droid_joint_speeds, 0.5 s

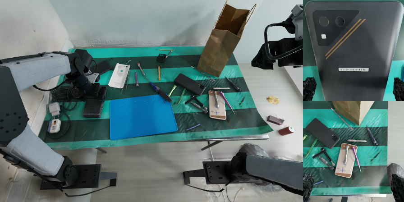R joints -13 78 99 -83 -6 -13, 283 -353 309, 48 0 -88, 2 -100 2, 94. L joints -7 106 69 -54 0 -4, 320 271 35, 0 0 -100, -6 -100 0, 93. Camera -5 14 609, 48 -3 -88, -3 -100 1

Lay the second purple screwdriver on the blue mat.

[0.00, 0.00, 0.00, 0.00, 0.00, 0.00, 0.00, -0.31, 0.06, 0.43, -0.05, -0.05, -0.43, 0.00]
